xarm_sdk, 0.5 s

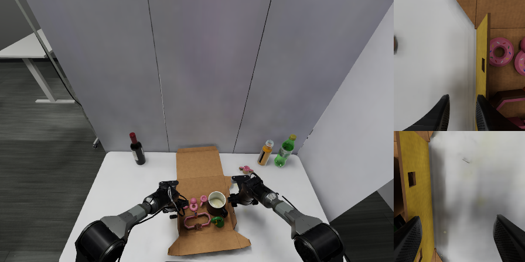R 342 -166 99, 17 1 -98, 12 -99 1, 66. L 304 146 99, 18 3 -98, 13 -99 -1, 25. Camera -46 32 945, 71 2 -71, 3 -100 1
right.set_servo_cartesian([342.1, -165.8, 99.3, 179.5, -10.0, 7.2])
right.set_gripper_position(564)
left.set_servo_cartesian([304.2, 146.1, 99.3, -179.6, -10.6, 7.3])
left.set_gripper_position(214)

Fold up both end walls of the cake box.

right.set_servo_cartesian([343.8, -169.8, 93.5, 180.0, -9.8, 7.4])
right.set_gripper_position(567)
left.set_servo_cartesian([302.8, 151.5, 94.5, -180.0, -10.0, 7.4])
left.set_gripper_position(222)
